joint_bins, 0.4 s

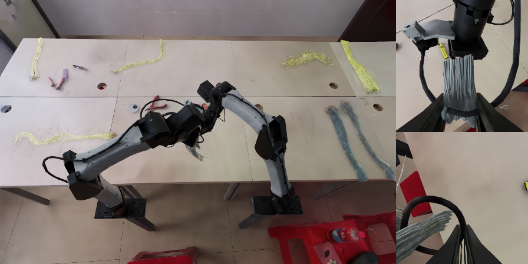R joints 39 125 119 -81 -30 -26, 288 -3 154, -26 42 -87, 85 -32 -41, 7. L joints -64 88 100 -67 -20 -27, 213 32 299, 54 -32 -78, -52 -85 -1, 33. Camera -184 31 968, 50 -3 -86, -2 -100 2

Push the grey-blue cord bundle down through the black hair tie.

128 129 132 125 128 128 0 128 126 121 134 128 128 0
